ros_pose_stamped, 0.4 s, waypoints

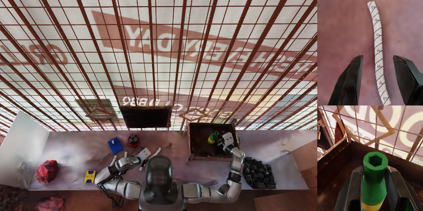R 314 -309 251, 82 47 -32, 49 -87 -2, 22. L 214 105 83, 41 -44 -80, -77 -64 -5, 36. Camera -89 0 1191, 54 3 -84, 4 -100 -2
right_pose: {position: {x: 0.3145, y: -0.3086, z: 0.2509}, orientation: {x: -0.787, y: -0.199, z: -0.563, w: 0.156}}
right_gripper: {position: 0.0222}
left_pose: {position: {x: 0.2137, y: 0.1048, z: 0.0831}, orientation: {x: 0.856, y: -0.408, z: 0.297, w: 0.115}}
left_gripper: {position: 0.0363}

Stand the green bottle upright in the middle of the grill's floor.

right_pose: {position: {x: 0.3145, y: -0.3110, z: 0.2506}, orientation: {x: -0.789, y: -0.197, z: -0.562, w: 0.153}}
right_gripper: {position: 0.0000}
left_pose: {position: {x: 0.2009, y: 0.1131, z: 0.0625}, orientation: {x: 0.884, y: -0.382, z: 0.244, w: 0.113}}
left_gripper: {position: 0.0355}
